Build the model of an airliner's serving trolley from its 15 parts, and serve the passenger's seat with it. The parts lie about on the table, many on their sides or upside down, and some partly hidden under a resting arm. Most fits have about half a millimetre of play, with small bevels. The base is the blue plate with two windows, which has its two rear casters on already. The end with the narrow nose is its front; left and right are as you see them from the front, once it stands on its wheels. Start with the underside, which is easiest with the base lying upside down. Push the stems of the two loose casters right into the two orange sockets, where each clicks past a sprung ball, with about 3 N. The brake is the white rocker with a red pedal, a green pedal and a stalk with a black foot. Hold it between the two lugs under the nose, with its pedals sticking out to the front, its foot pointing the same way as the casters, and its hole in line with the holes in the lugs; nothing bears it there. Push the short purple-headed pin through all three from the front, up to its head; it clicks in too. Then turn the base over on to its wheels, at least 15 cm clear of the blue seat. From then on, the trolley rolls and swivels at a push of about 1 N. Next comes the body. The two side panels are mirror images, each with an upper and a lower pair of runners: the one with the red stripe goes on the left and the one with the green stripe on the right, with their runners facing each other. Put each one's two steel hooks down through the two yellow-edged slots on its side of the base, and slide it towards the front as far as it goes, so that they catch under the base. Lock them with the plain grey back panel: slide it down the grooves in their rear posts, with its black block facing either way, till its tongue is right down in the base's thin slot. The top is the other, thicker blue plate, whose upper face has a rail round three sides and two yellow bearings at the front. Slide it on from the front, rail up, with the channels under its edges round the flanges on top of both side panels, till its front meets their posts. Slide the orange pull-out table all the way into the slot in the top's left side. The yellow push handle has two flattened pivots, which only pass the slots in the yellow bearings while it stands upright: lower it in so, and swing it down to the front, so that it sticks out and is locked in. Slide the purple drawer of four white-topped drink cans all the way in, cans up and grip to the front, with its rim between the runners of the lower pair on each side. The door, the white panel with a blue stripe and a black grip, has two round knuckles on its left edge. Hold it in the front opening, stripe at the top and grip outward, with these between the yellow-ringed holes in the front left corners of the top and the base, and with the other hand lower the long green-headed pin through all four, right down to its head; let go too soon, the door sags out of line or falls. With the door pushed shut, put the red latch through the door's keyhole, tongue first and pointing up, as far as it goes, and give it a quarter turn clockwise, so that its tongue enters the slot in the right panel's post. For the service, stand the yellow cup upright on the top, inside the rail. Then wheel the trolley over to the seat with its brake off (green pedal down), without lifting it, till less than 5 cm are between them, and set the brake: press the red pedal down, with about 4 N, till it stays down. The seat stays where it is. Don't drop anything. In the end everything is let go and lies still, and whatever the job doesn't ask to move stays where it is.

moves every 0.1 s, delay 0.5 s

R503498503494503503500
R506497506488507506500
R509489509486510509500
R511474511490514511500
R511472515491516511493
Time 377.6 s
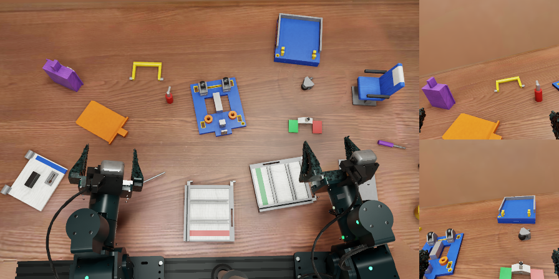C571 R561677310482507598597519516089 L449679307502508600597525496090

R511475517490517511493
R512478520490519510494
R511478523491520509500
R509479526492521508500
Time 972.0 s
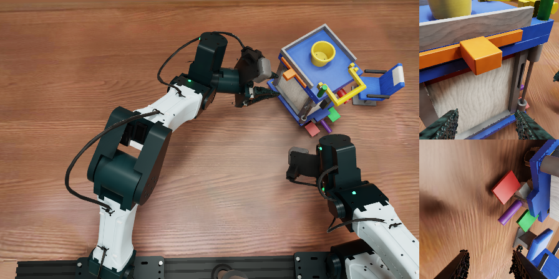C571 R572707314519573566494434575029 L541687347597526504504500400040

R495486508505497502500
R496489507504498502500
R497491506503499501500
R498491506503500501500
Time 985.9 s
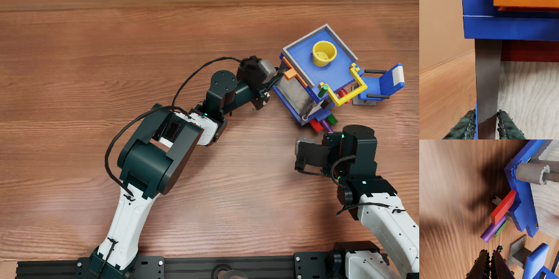C571 R572709321505572569499431573000 L545696362585508553553499415014

R503478511509506500500 L513499498501514500490
R502478511509505500500 L514499498502515500490
R501482509508503500500 L514500497501516500490
R501488506505502500500 L514499496501516500490
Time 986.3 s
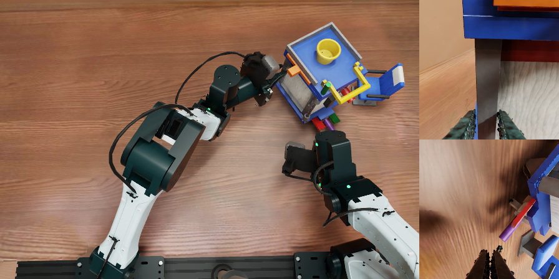C571 R570711317517574566502433575000 L547696364587508549549499413014

R500493503503501500500 L514499496501516500490
R500496502 L514499496501516500490
R499498501 L514499495501516500490
L513500495501516500490
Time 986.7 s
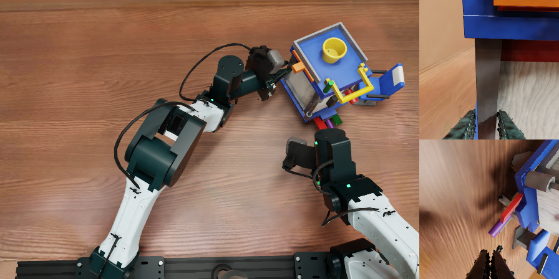C571 R571707319520571568505430571000 L551696366591509541541499409014

L512500495501515500490
L510500495501514500490
L506499494501511499490
L505500494501511499490
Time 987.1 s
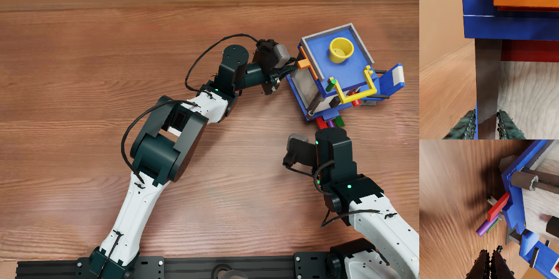C571 R571705320522568570506428569000 L556696368595509531531499405014

L506500495501511500490
L504500495501509500490
L504500494501509500490
L504500495501509500490
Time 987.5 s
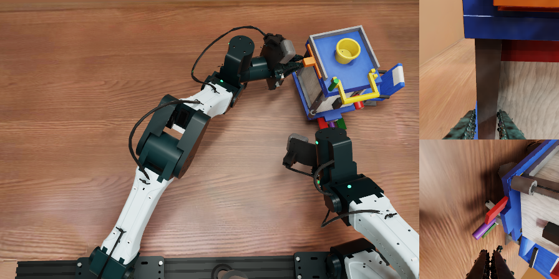C571 R571705320521568570506427569000 L560696369597509521521499402014

L503500495501508500490
L502500494501507500490
L501500494501506500490
L500500494501506500490
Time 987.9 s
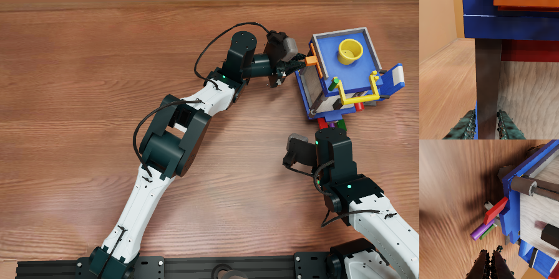C571 R571705320521568570506427569000 L562696370598509516516499401014

L500500494501505500490
L500500494501505500490
L500500494501505499490
L499500495501504499490
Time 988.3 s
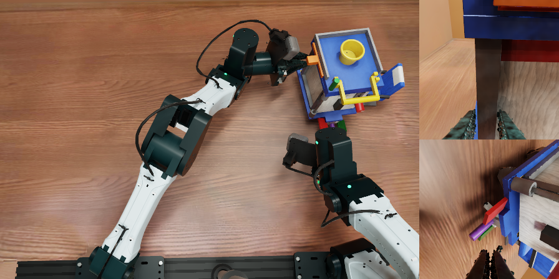C571 R571705320521568570506427568000 L563696370599509513513499401014

L499500497
hold
hold
hold
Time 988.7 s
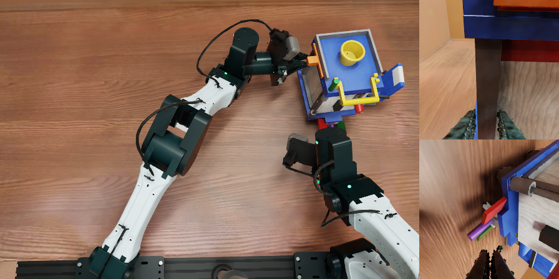C571 R571705320521568570506427568000 L563696370599509511511499401014

hold
hold
R500505509
R500509518500501500500
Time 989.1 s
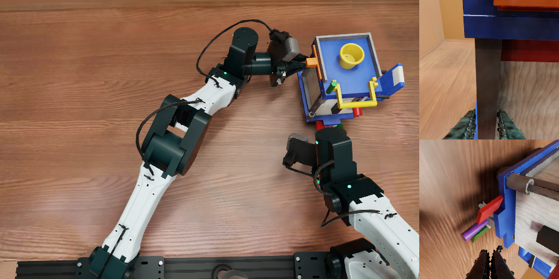C571 R571705320521568570506427568000 L563696368599508508508499400014

R500516521
R501520520497502499500
R503520514497502499500
R505519508
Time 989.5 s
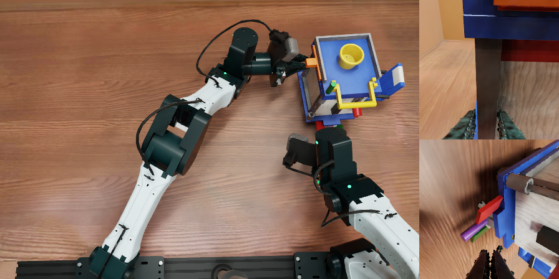C571 R571705321521567571506427568000 L563696368599508507507499400014

R506518501497502499500
R506518498497502499500
R506518495497501499500
R506520492496501499500
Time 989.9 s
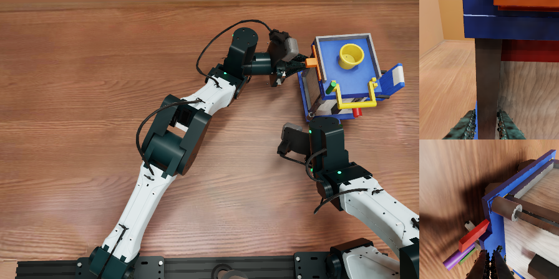C571 R568708329521566572506426567000 L563696368599508507507499400014

R506523489494501499500
R507526486493501499500
R507527485493501499500
R507527484493501499500
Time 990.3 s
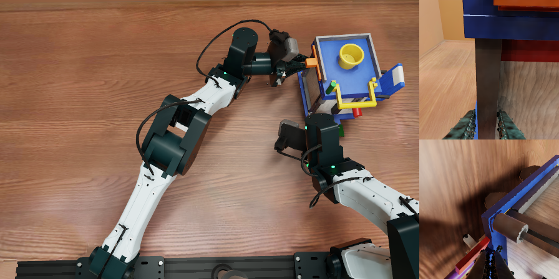C571 R568711332521565573506425566000 L563696368599508507507499400014

R507526483493501499500
R506525484493501499500
R507527483493501498500
R507526483493501498500
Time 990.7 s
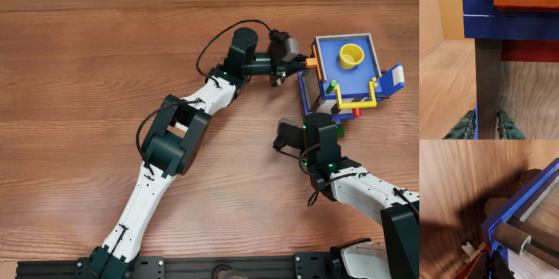C571 R567713333520565573507424565000 L563696368599508507507499400014

R507528481492501498500
R508530480492502498500
R508530480491502498500 L502500498
R509528479490502498500 L502500498
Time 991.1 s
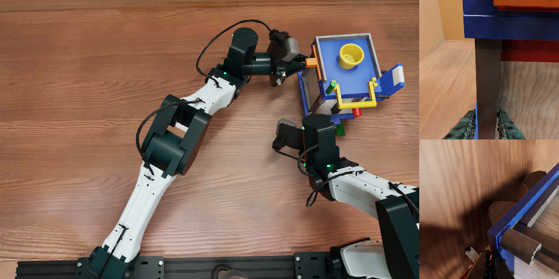C571 R567714334520564574507424564000 L563696368599508507508499400014

R510526479490502498500 L502500498
R510524479491502498500
R509524479491502498500
R509525479491502498500
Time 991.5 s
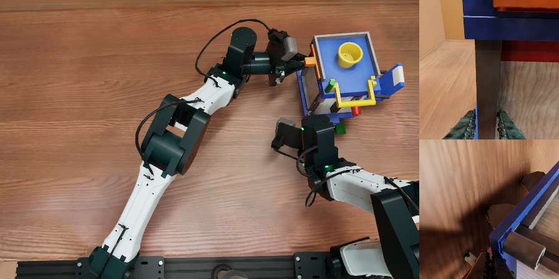C571 R566715335519563575507422563000 L562696369599508508508499400014

R508523480491502498500
R506516485494501498500
R503502497
R503502497
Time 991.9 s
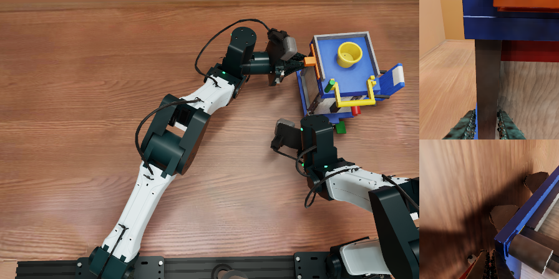C571 R566716335519563575507423563000 L562696369599508508508499400014

R503502497
R502502497
R502502497
R502502497
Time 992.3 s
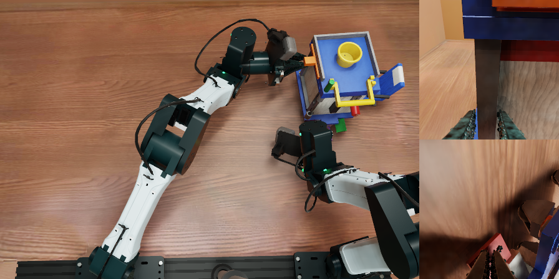C571 R568721330521568571506427568000 L562696369599508508508499400014

R502502498
R502502498
R502501498
R502501499
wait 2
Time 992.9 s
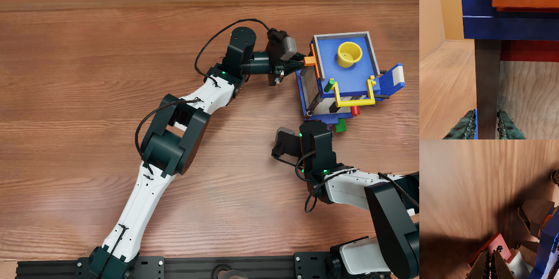C571 R568721330521568571506427568000 L562696369599508508508499400014

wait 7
R501498499
R502496499
R502492499
R501489500
R501484501
R500480503
R500478501503500501500
R497468508509500503500
R497463508511500503500
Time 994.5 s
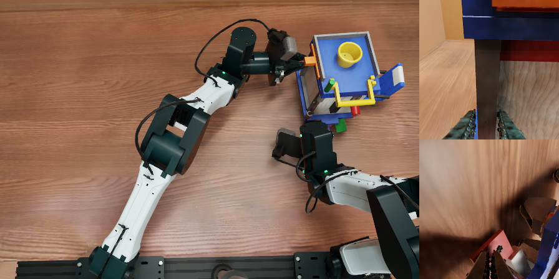C571 R568721329521569570506428569000 L562696369599508508508499400014

R498464505511500503500
R500463503511500503514 L499500499499501500521
R501461502511500503509 L499500499499501500521
R502459501511500503514 L499500499499501500514
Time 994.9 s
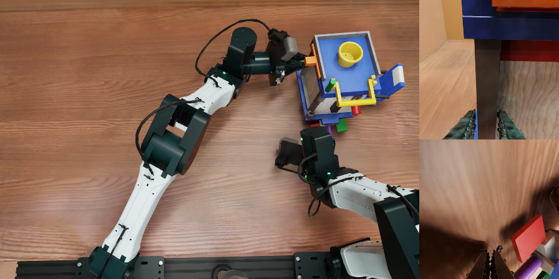C571 R570723322524574562504435576000 L562696369599508509509499400014

R502459500511499503507
R503459500511499503513
R503459499510498503509
R503461499510497503514 L496500498
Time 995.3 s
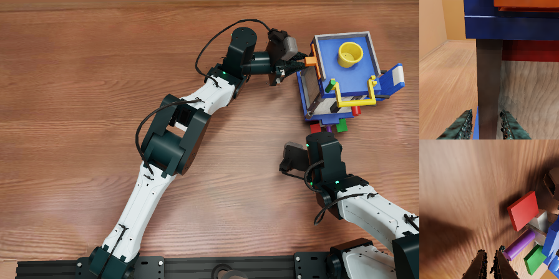C571 R572718317525574563505435575007 L562696369599508509509499400026

R501461501510496503510 L492500498
R496467508510495503505 L489499497
R493472513510495503500 L486493497
R491475516509495503500 L479485497
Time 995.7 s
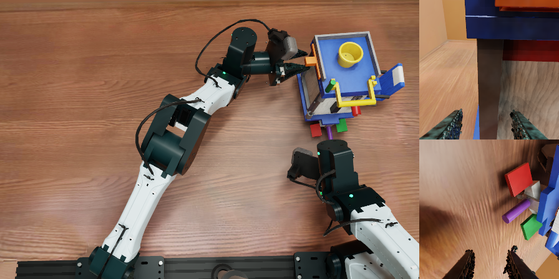C571 R576711311526573563507434575023 L562696370599508509509499400034

R491476515509495503500 L473477496503501499500
R491476515509496503500 L472468496505501498500
R492476515509496503500 L475464496506501497500
R493478514508497503500 L480468495506502497500
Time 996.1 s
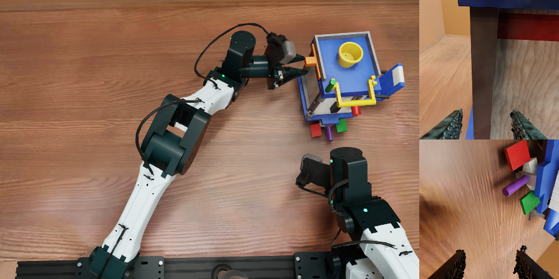C571 R579707307527573563508433574035 L561700368599510508509497400034

R494480513507497502500 L487476496504502498500
R496485510505498501500 L489480496504502498500
R498492505 L489480496504501498500
R500497502 L488477497504501498500
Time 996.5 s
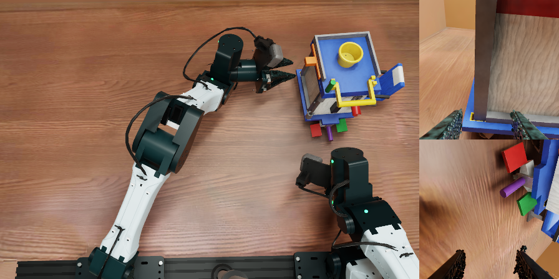C571 R578706307526572564507432573035 L553700367599511509510494401034

L488475498505501498500
L488474498505501498500
L488476498505501498500
L490477498505501498500
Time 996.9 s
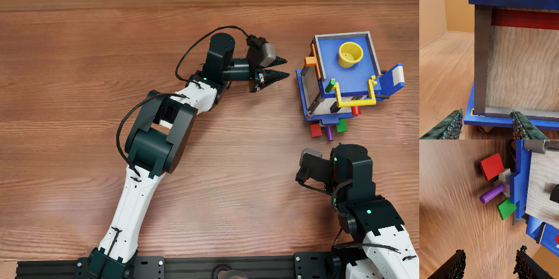C571 R577702310522569569506428569035 L549699366599510509509495401034

L493479499505502498500
L495479499505502498500
L496480499504501499500
L496480500504501499500
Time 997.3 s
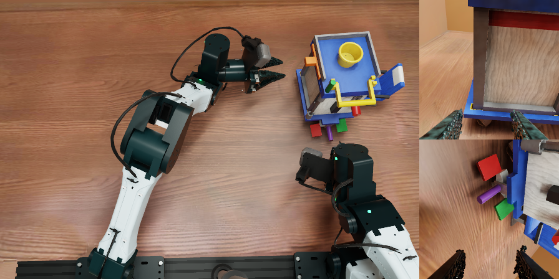C571 R577701310522568570506428569035 L546698365599510509510495401034

L496479500504501498500
L497483500503501499500
L498491500
L500498499
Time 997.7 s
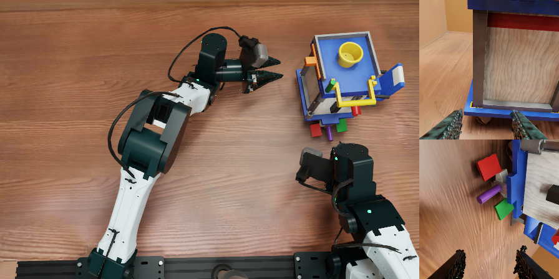C571 R577701310522568570506428569035 L545697364599510509509495401034

hold
hold
hold
hold
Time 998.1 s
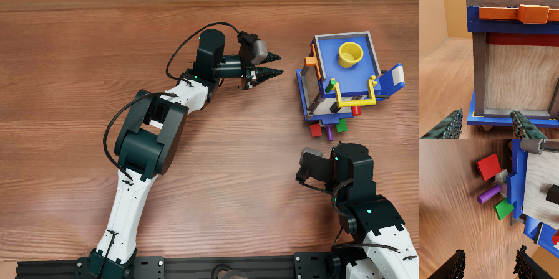C571 R577701310522568570506428569035 L544692365599508508508499400034

hold
hold
hold
hold
hold
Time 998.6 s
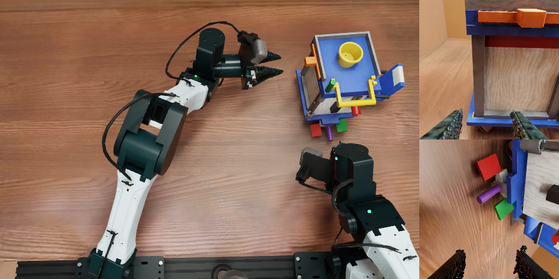C571 R577701310522568570506428569035 L544692364599508508508499400034

hold
hold
hold
hold
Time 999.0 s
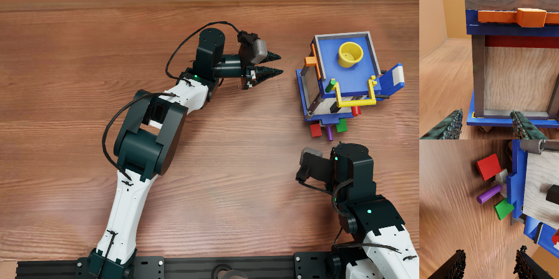C571 R577701310522568570506428569035 L544692364599509508508499400034

hold
hold
hold
hold
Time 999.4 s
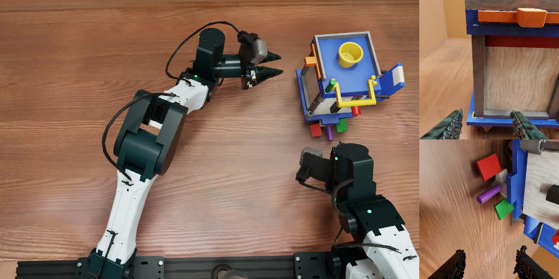C571 R577701310522568570506428569035 L544692364599509508508499400034

done
